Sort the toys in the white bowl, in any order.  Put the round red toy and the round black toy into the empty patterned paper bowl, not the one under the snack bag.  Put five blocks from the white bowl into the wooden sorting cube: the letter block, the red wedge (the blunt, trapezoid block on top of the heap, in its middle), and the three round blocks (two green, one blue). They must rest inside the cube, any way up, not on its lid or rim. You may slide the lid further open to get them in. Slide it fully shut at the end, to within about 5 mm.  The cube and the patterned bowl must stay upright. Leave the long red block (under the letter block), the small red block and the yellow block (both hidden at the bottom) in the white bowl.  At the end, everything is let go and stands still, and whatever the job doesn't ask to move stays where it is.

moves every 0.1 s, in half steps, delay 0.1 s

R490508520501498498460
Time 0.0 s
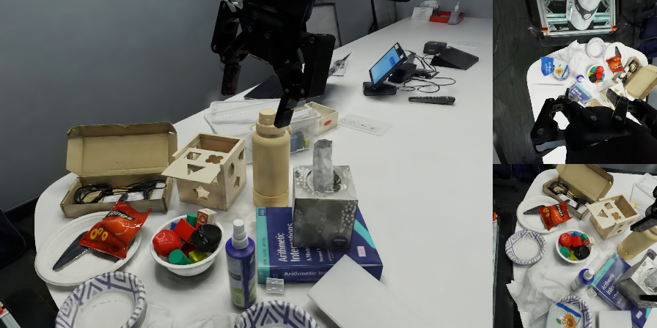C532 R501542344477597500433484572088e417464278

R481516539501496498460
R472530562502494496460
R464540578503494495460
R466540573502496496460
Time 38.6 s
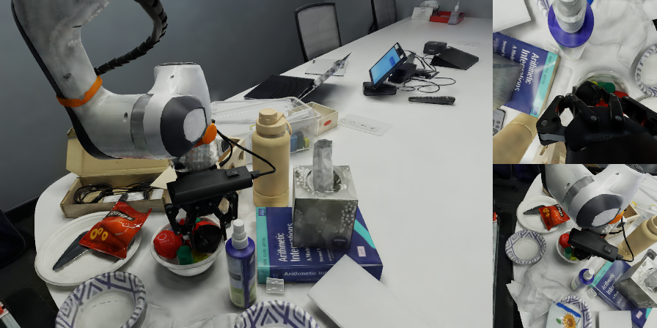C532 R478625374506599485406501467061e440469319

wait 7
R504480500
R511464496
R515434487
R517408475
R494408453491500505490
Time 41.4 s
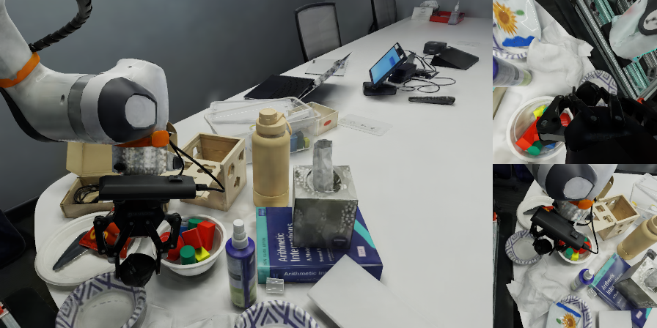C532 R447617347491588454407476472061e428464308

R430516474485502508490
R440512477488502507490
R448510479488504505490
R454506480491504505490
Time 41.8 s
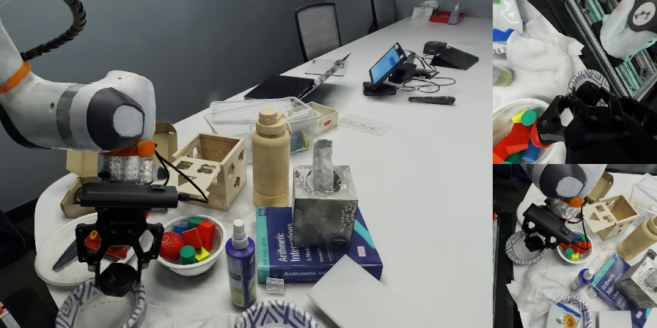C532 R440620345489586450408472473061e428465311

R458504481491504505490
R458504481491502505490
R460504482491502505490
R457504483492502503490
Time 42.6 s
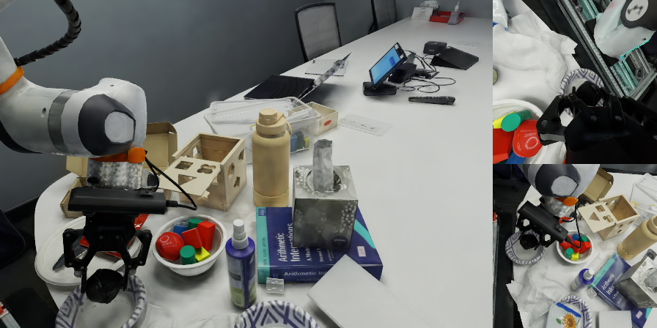C532 R435621343487584448408470473061e428465313

R478498487495504502490
R479498488495502502490
R480498490
R487500494
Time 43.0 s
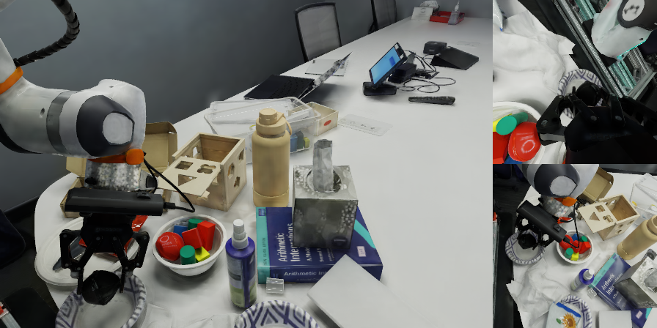C532 R434621342486583447408469475061e428465313

R493500496
hold
hold
hold
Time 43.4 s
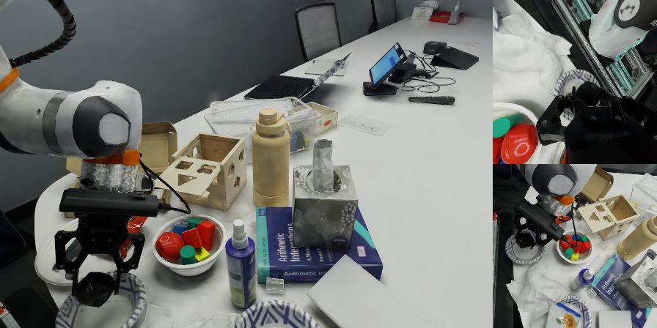C532 R432621342486583446408469475061e428465314

hold
R505510494501502498490
R509520487
R506534478502504496490
R506544478504504496490
R507544481506504496490
R508540484506502496490
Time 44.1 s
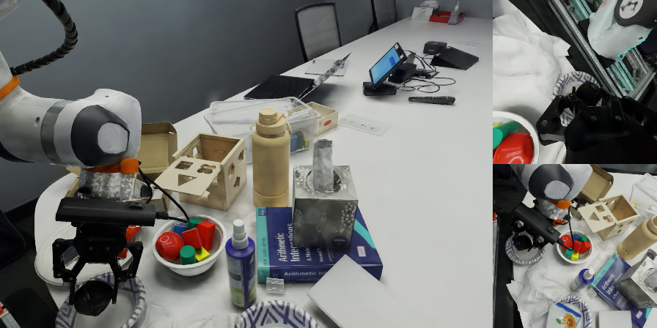C532 R431625338485583446408469478061e429466315

R511536487
R512532490
R512528493
R512526493
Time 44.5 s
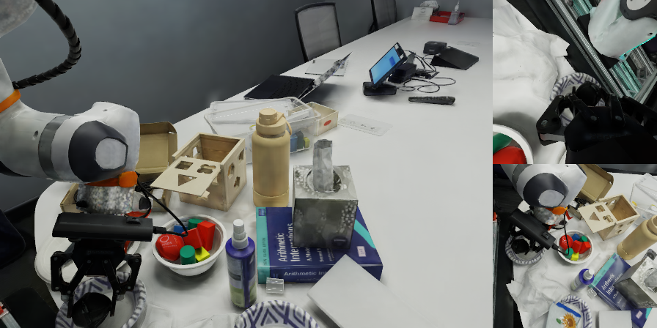C532 R431628336485583446407469479061e430467318

R513524491
R512524488
R513520491
R515516496
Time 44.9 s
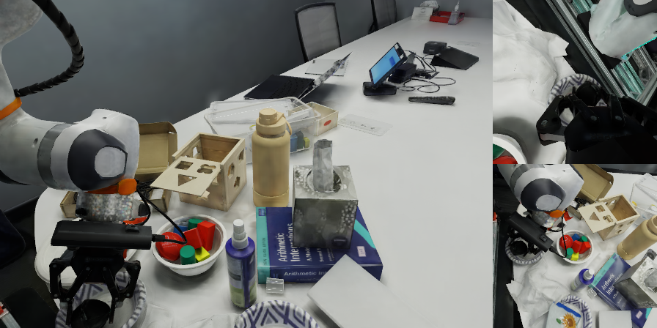C532 R430631334485583446407469479061e431468320

R515512501
R516510503
R516508503
R516508503504498497514
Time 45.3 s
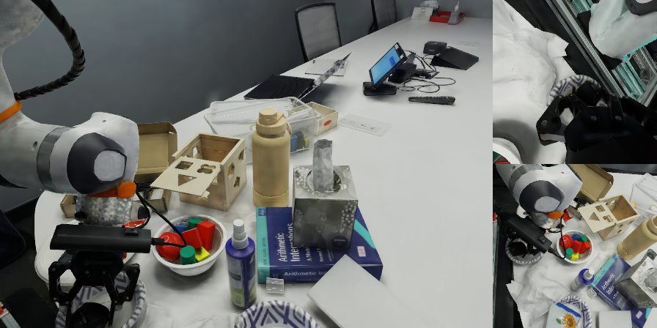C532 R430631334485583446407470478061e431468321

R513508502504498497513
R509506500503498499513
R504504500500500500507
hold
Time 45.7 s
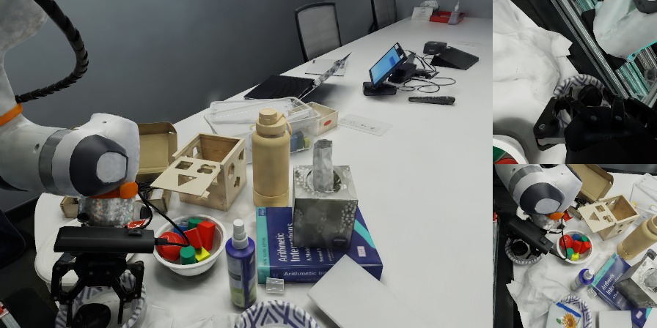C532 R432632334487584448407471477075e432468321

hold
hold
hold
hold
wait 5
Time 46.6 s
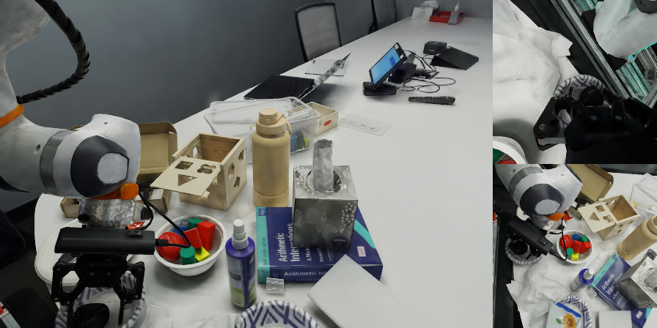C532 R432632334486584447407471477075e432468321

hold
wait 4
R505478512
R510460525
R523436549502502501500
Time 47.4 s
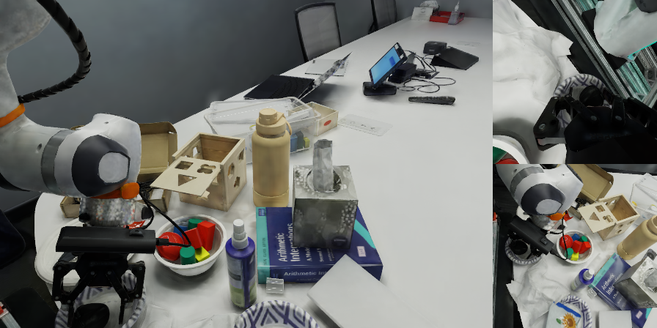C532 R432631335486584447407470478075e432468320

R536416567506504501500
R546416574513512504513
R551424574519520507513
R548434566520524510510
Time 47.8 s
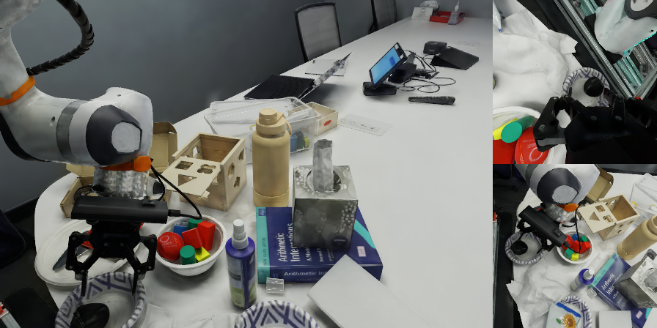C532 R439622346484586451406472481086e431466315

R549446564522528513500
R548452566524530514500
R535460555522526513500
R536460558523526511500
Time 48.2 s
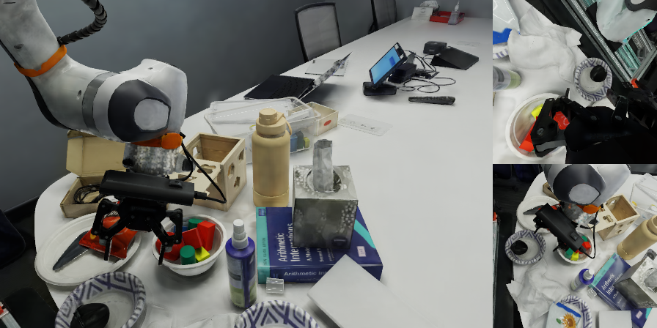C532 R448616356475590464405470492088e431465311

R536460562526528511500
R527464554524524510500
R533462559525524508500
R537462565528526507500
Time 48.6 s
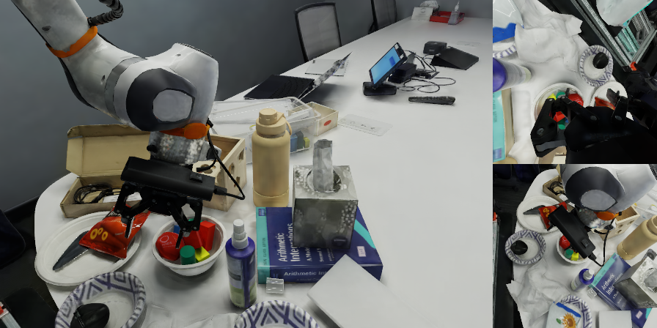C532 R454612364467592476406467502088e433465309

R534466562526524506500
R534466562525522503500
R533470556523518503500
R530474553521516502500
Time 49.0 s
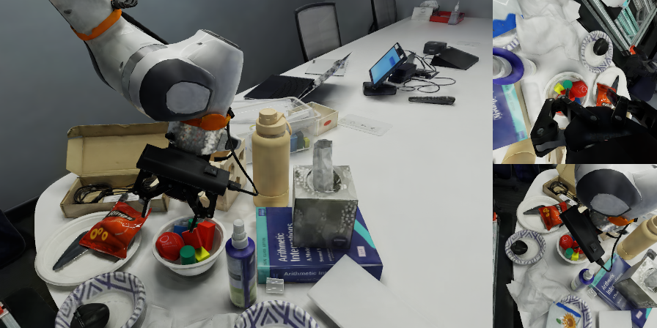C532 R460608372463592489407465511088e433465308

R524478545519514503500
R521482539517510502500
R516486535515508501500
R514488531513506500500
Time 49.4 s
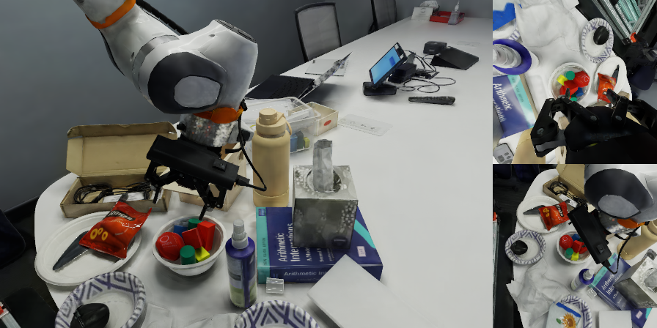C532 R464605376462593497408463515088e434465308

R510490529511504501500
R511492528511504501500
R511492528511504501500
R512494526511504501500
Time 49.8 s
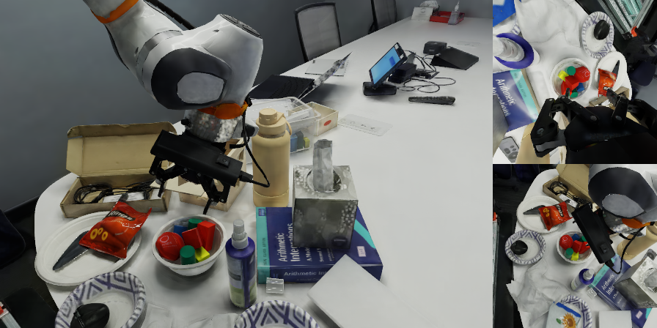C532 R466604379463593500409463516088e434465308

R507496521509502500500
R505500518509500500500
R502502514506500501500
R500502513506500501500
